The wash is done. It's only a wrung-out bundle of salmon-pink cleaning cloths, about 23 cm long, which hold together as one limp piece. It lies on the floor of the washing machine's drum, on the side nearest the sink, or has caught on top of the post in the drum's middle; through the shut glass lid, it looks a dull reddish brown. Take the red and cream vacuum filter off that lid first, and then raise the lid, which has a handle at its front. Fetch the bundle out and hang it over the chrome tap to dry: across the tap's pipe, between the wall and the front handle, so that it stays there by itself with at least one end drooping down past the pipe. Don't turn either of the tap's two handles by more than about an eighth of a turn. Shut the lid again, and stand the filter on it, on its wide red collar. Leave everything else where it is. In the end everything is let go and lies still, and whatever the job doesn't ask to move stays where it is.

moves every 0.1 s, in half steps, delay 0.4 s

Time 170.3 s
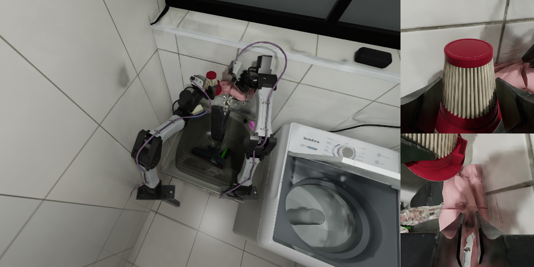C562 R543660407442553563549461578014 L510659410559476577579499439073

R512498519513506486490
R508500512512506487490
R507500505508504489490
R507498501507504492490
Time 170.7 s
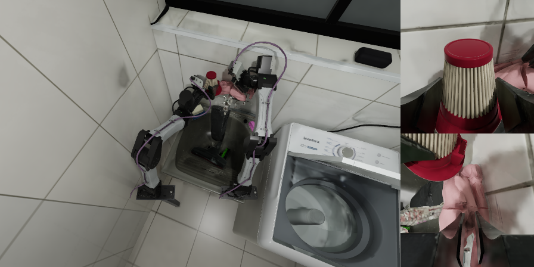C562 R543660407442552563549461578014 L510659410559476577579499439073

R504500495504504494490
R504500491504504494490
R503500489502504495490
R502500486500504496490
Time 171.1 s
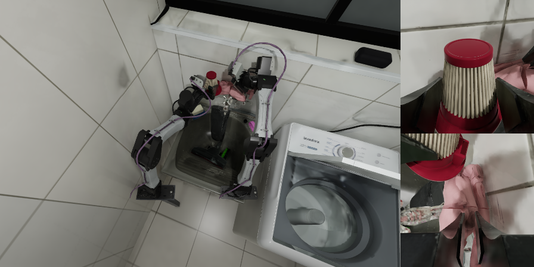C562 R543660406442552563549460578013 L510659410559476577579499439073

R500500482498502496490
R499500480
R500500482
R500500482
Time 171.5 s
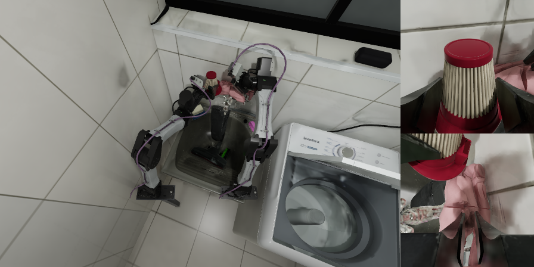C562 R542661406442552563549460578013 L510659410559476577579499439073

R502498486
R502498486
R502498486
R500498487
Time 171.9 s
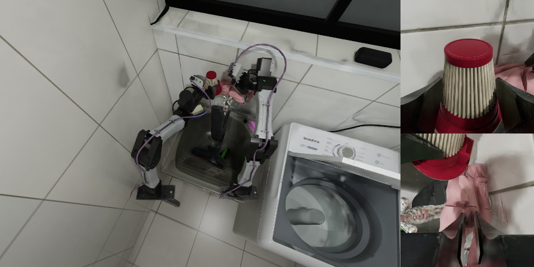C562 R542661405442552563549461578012 L510658410559475577579499439073

R501498488
R504498494
R503498496
hold
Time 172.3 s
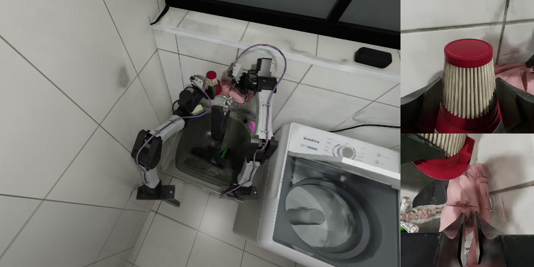C562 R542661404442552563549461578012 L510658410559475577579499439073

hold
hold
hold
hold
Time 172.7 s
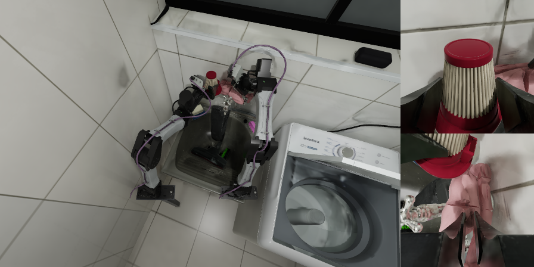C562 R542661403443553563549461578011 L510658410559475577579499439073

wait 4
L495494498
L492488497
L488480495
L484472495
R500500500500498500490 L481466494
R499500498500494500490 L478460493500502500490
R498500496500492500490 L479454490
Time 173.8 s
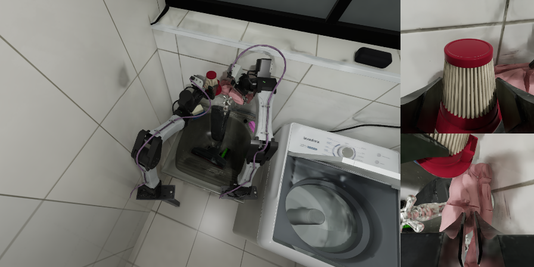C562 R542661403443553563549460578011 L510658410559475577579499439073

R495500496501488502490 L482452487
R495498494499486503490 L486452487
R495500494500484504490 L488454486
R493502495498482505490 L488454486
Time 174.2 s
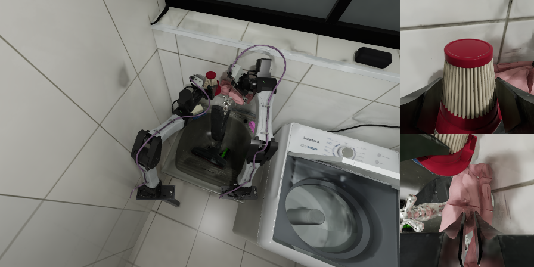C562 R542661403443553563548460578011 L509659411559478578579499439073

R496506500498480505491 L486456487
R495508503498480505491 L486456487
R495512503498480505491 L487458488505500497490
R493512504499478507491 L492466493
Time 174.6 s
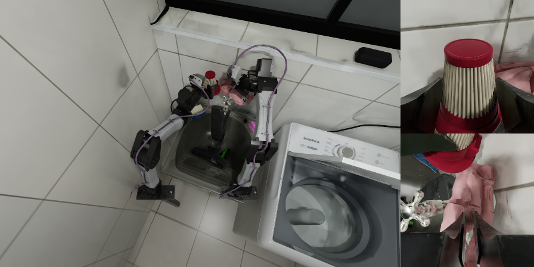C562 R541660400442554560545459580010 L509659411559478578579499439073

R492510506499482507491 L496484497
R491510509500486509491
R491510509500490509491 L499510503
R491508509500492509491 L500510504
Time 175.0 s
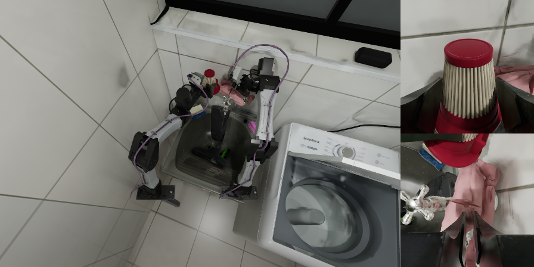C562 R542660399438555556539459583010 L508654409560477577579499439073

R492508511500492509491 L499508503
R492510511499494507491 L499508503
R494510510498496505491 L499508503
R492506506 L499508503
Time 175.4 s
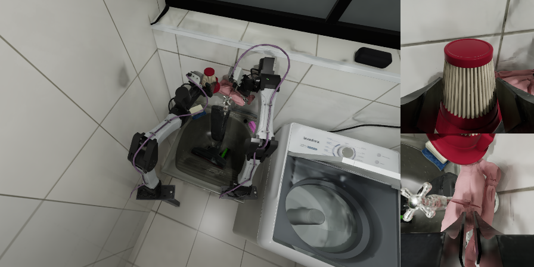C562 R541660399436555554536459584010 L507652409559475577579499438073

R493502504 L499508503
R495502503 L501508502
R496502502 L501508502
L501508502
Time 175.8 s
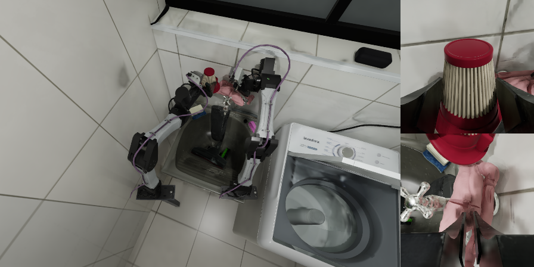C562 R541661400434553553535460584010 L507652409559475577579499439073

L501508502
L501508502
L501506502
L501508502
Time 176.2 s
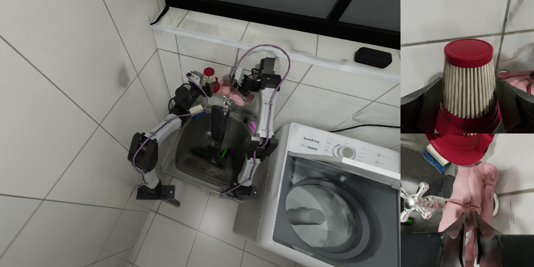C562 R541661400433553553535460584010 L507652409559475577579499439073

L501508502
L501506502
L501506502
L501506502
L501506502
L501506502
L501506502
L501506502
L501506502
L501506502
L501506502
R497502499 L497518511
R496502500 L492532520
R494504501 L493544522
R494506501 L497546515
R494508501 L505538504
R496510500 L507526496506504495490
R496508497 L507510496508504494490
R498508496 L509512495506504495490
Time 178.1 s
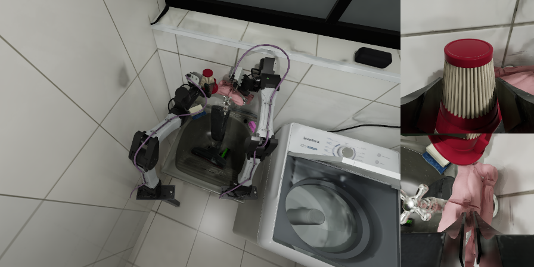C562 R541661401433552553535459584010 L505658412559478578580499440073

R499506494 L512512496504504495490
R499506494 L511514495504504495490
R499506494 L512512496
R501506493 L513516495
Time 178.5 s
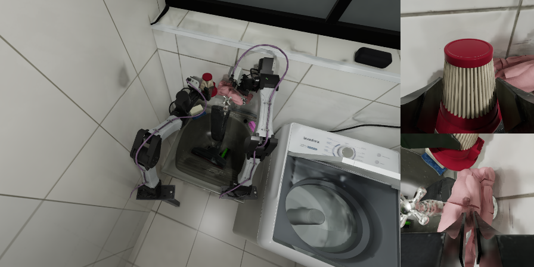C562 R540661401433552553535459584010 L505664412558478578580499440073

R500504491 L513516495
R500502491 L514518493
R500502491497500499504 L516522492
R502502490 L515516495
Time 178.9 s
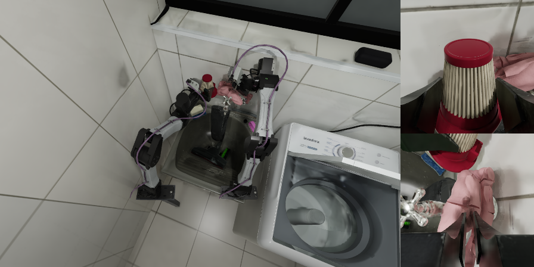C562 R540661402433552553535459584010 L505666412558477578580499440073

R502500490497500499490 L513510495
R501500493 L512504496
R501500493497500499504 L512498494
R501500493 L512498494
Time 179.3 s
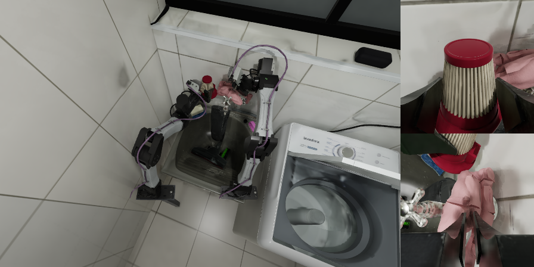C562 R540662402433552553535459584010 L505668412558477578580499440073

R501500493497500499490 L512498494
R501500493 L511498495
R501500493497500499504 L511498495
R501500493 L511498495
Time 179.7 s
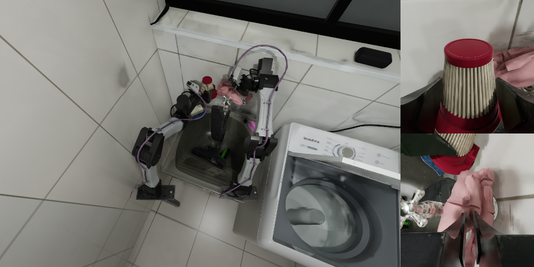C562 R540662402433552553535459584009 L505669412558477578580499440073

R501500493499500498490 L508498494
R502500495 L508496494
R502500495499500498504 L506496495
R502500495 L506496495
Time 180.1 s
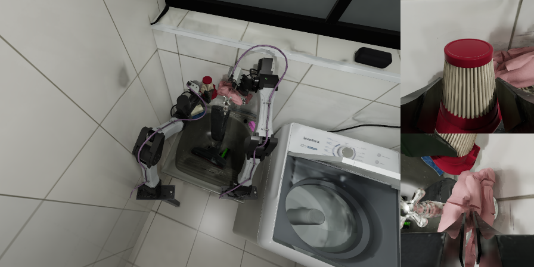C562 R540662402433552553535459584009 L505669413558476578580499440073

R502500495499500498490 L504496495
R502500495 L503496496
R503500496500500500504 L502494499
L502494499
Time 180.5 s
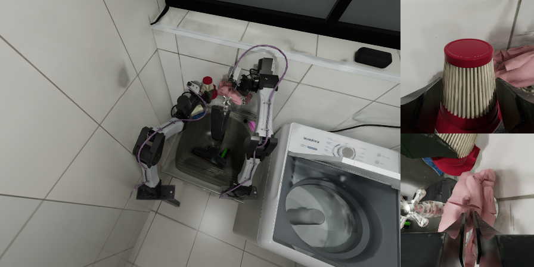C562 R540662402433552553535459584009 L506670412558476578580499440073

L502494499
R501500497500500500490 L500494500
L500496500
R502500499500500500504 L500494500
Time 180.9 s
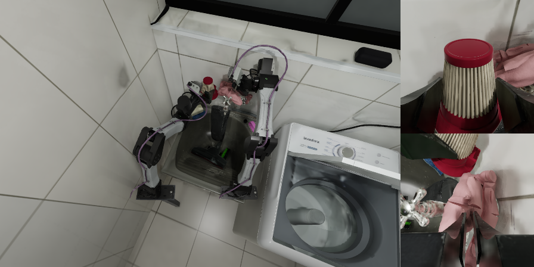C562 R540662401433552553535459584009 L506670412558476578580498439073

L500496500
L500496500
R502500499500502500490 L500496500
L500494500
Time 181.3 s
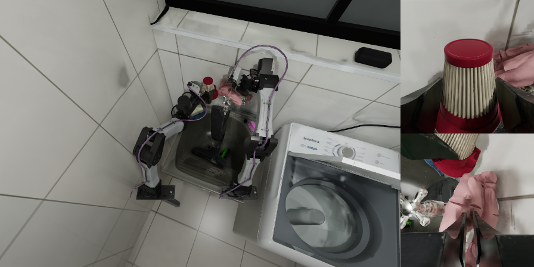C562 R540662401433552553535460585009 L507670412559476577579498439073

R503500501500502500504 L500496500
R502502504 L498496501
R502502504 L498496501
R502502504 L498496501
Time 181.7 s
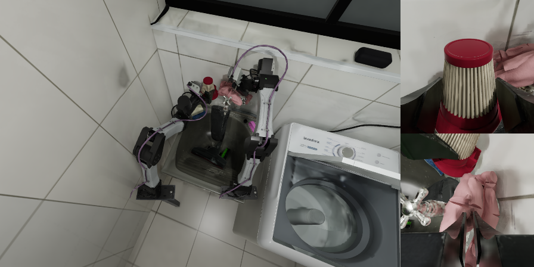C562 R540661401433552553535459585009 L507670412559476577579498439073

R502502504
L498496501
L498496501
L498496501
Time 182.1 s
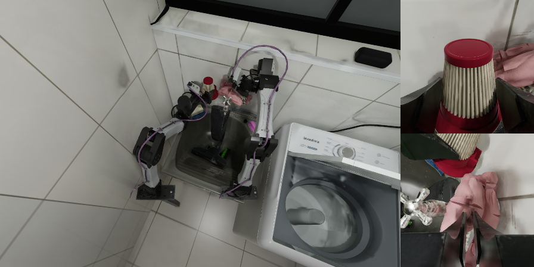C562 R540661401433552553535459584009 L507670412559476577579498439073

L485498501
L473498500
L465498502
L468498498
L463500498
L461500498
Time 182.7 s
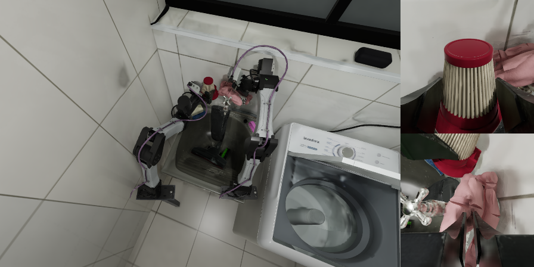C562 R540662401433552553535459584009 L507670412559476577579498439073

L459498499
L454492499500494500490
L454486499502494499490
L454482499504492498490
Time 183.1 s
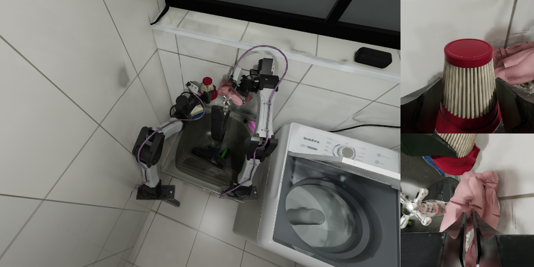C562 R540662401433552553536460584009 L506670412561476575577498437073

L461480498504492498490
L465482498504492498490
L469482496504490498490
L468482498504490498490
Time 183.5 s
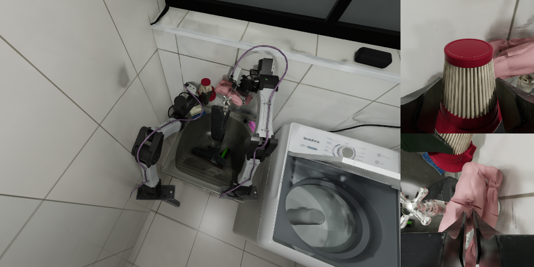C562 R540662401434553553536460584009 L503672412562477575576498436073

L468482498502490499490
L468482498502490499490
L470484499502490499490
L479492504502492499490
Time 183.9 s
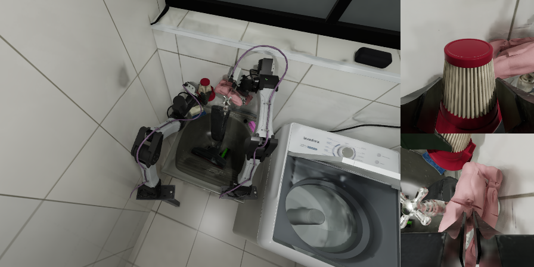C562 R540662401434553553536460584009 L503672412563477574576498435073

L489504505498494501490
L495512507
L496512506
L498510505
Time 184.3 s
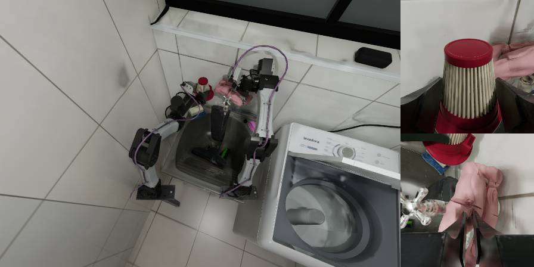C562 R540662401434553553536460584009 L500669411562475575577499436073

L499510503
L499510503
L501510502
L501510502
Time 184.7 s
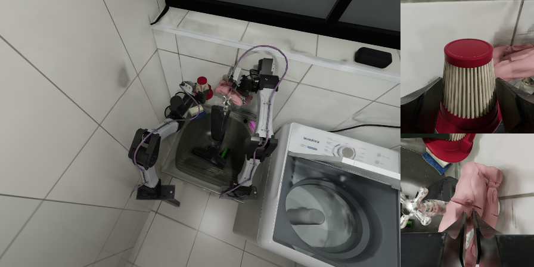C562 R540662401434553553536460584009 L499668411560475576578498438073

L501510502
L501510502
L501508502
L501508502
L501508502
L501506502
L501504502
L501504502
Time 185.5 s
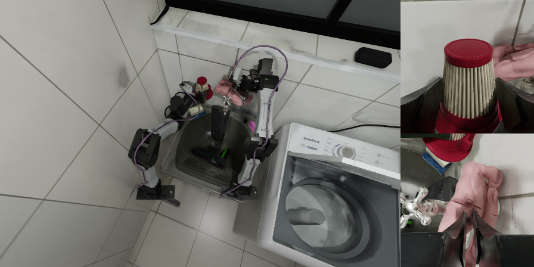C562 R540662401434553553536460584009 L499669411560475576579498438073

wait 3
L497510477502504499490
L494518454
L490520427504508498490
L488486410512510494490
L491446408523512488490
L496432403529514485490
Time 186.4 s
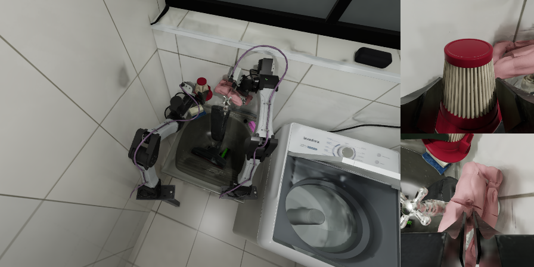C562 R540662401434553553536460584009 L498673411560479577579498438073

L499442402526516485490
L502456402522518486490
L507462400520518487490
L508462397520520487490
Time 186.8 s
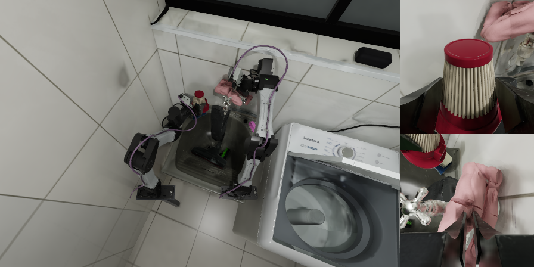C562 R540662401434553553536460584009 L494684400561485578578496438073

L507462400520520486490
L507462400521520485490
L509466399519520484490
L510470401519520484490
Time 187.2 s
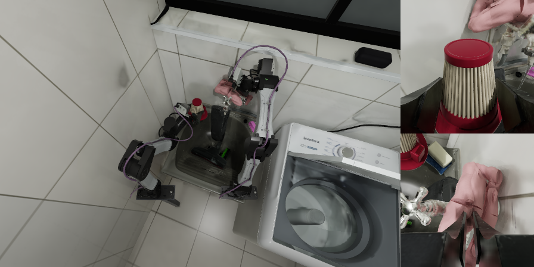C562 R540662401434553553536460584009 L491686387564482575576497435073

L510466405517520485490
L508464415518518486490
L508462424518516486490
L509464435515514486490
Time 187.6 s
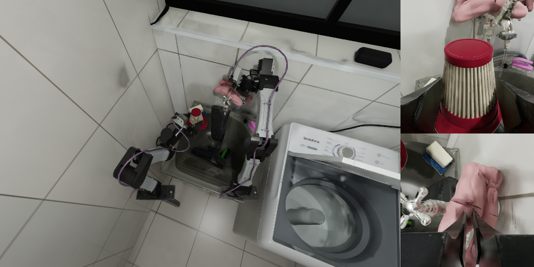C562 R540662401433552553536460584009 L491689374568480571572497430073

L509466448513512486490
L508468453513512486490
L508466458514510488490
L507466461512510489490
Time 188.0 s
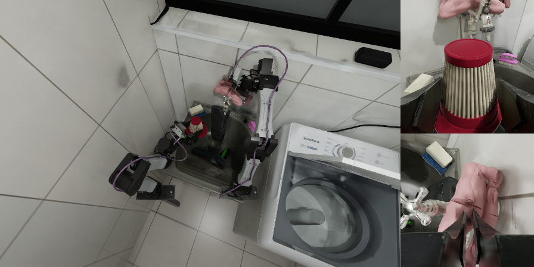C562 R540662401433552553536460584009 L491691363571477566568498426073

L508464462512510489490
L505464466512510489490
L507468465511510490490
L508472467511510490490
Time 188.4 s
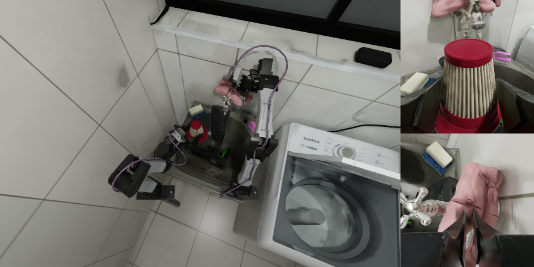C562 R540662401433552553536460584009 L491692358573476564565498424073

L508468471510508488490
L508468476511508490490
L506468481509506491490
L504470482509506491490
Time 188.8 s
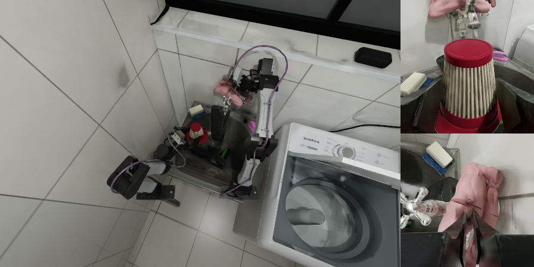C562 R540662401433552553536460584009 L491692356574475563564498424073

L504470482509506491490
L504472482507506492490
L505474484507506492490
L503480489505504493490
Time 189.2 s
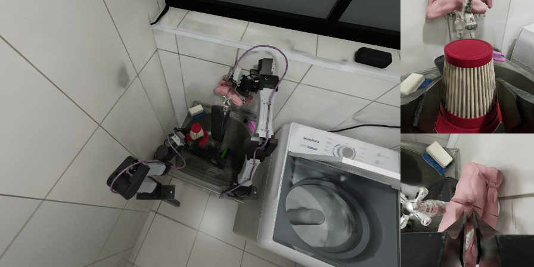C562 R540662401433552553536460584009 L491692354574474562564499423073

L504492494
L503496496
L502496499
L500496500
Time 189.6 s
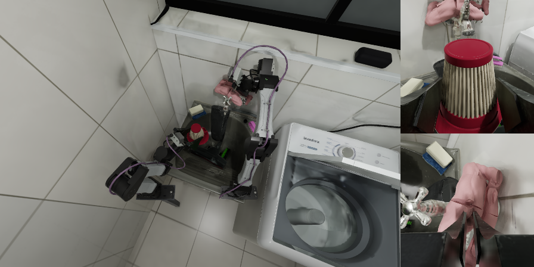C562 R540662401433552553536460584009 L492689353574470560563499422073

hold
hold
L498496501
L498496501
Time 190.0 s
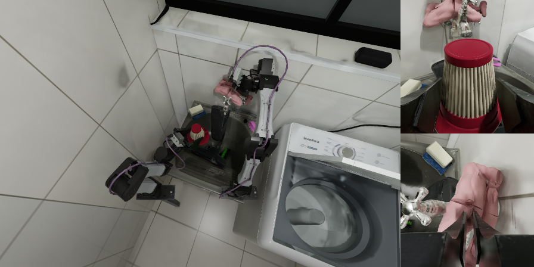C562 R540662401433552553536460584009 L492688352575469559562498421073

L498496501
L500496500
L500492500
L499490498
L497490499
L499490498
L499490498
L499490498
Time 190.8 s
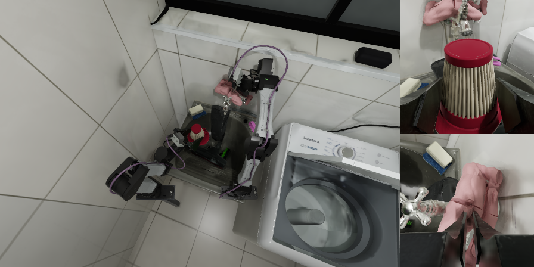C562 R540662401433552553536460584009 L492689353575470559562498421073

L499490498
R499500498500498500490 L499490498
R497498495500496500492 L499490498
R496498493500494500492 L499490498
R495498491498492501492 L499490498
R495500491497492499492 L499490498
R498504492497492499492 L499490498
R499508494497492499492 L499490498
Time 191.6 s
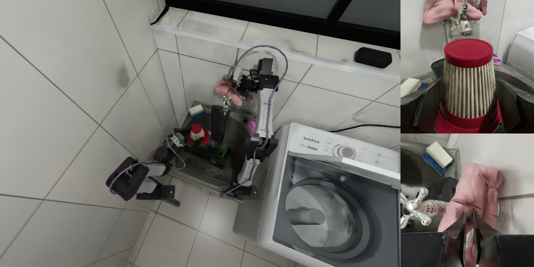C562 R540661401433552553535459584009 L492689353575470559562498421073

R499510494497492499492 L499490498
R502510495497496499492 L499490498
R504512498 L499490498
R504514498 L499490498
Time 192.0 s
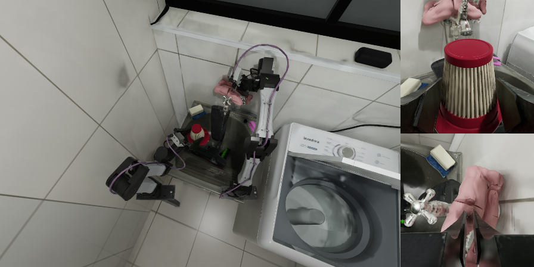C562 R538660399431551551532459585009 L492689353575470559562498421073

R504514498 L499490498
R504514498 L499490498
R504514498 L499490498
R504512498 L499490498
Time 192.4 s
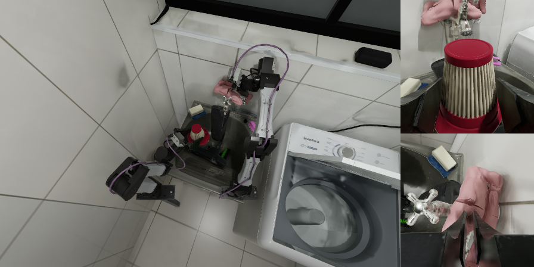C562 R538659399430551549530458586009 L492689353575470559562498421073

R504512498 L499490498
R502510499494500501492 L499490498
R501510497494500501492 L499490498
R499510498494500501492 L499490498
R500506496 L499490498
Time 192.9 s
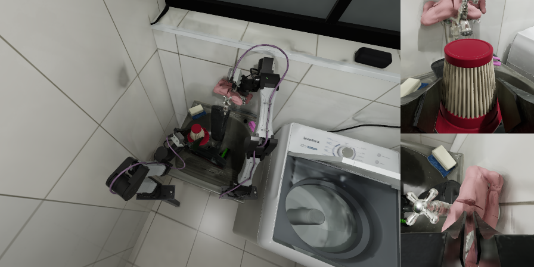C562 R538659399430551549529457586009 L492689353575470559562498421073

R500504496 L499490498
R500504496 L499490498
R499504494 L499490498
R499502494 L499490498
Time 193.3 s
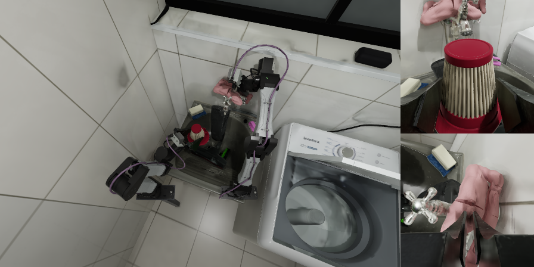C562 R538660399430551549528457586009 L492689353575470559562498421073

R499502494 L499490498
R499502494 L499490498
R500504496 L499490498
R500502496 L499490498
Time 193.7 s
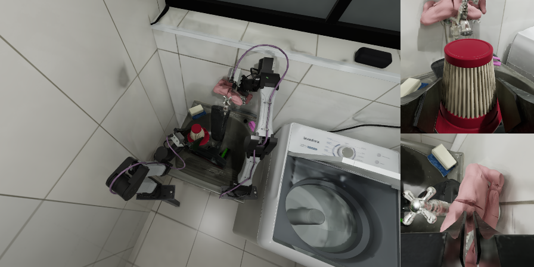C562 R538660399430552549529458586009 L492689353575470559562498421073

R500502496 L497490499
R500502496 L497490499
R500502496 L497490499
R500504496 L497490499
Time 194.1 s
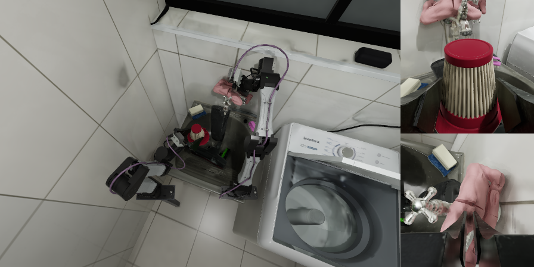C562 R538660399429552548529458586009 L492689352575470559562498421073

R500502496 L499490498
R500502496 L499490498
R499502498 L499490498
R499502498 L497490499
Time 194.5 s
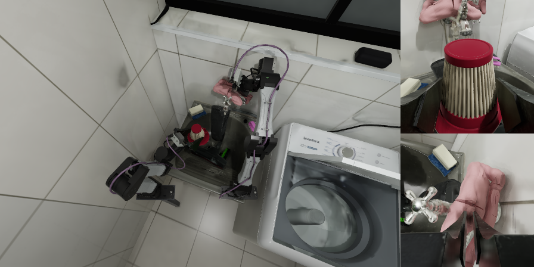C562 R538660399429552548529459586009 L492689352575470559562498421073

L497490499
L499490498
L501490497
R500502500498504501514 L499490498
R504500503498508501507 L497490499
R505498506498510501512 L499490498
R508490512504512498500 L499490498
R510484515507514496510 L499490498
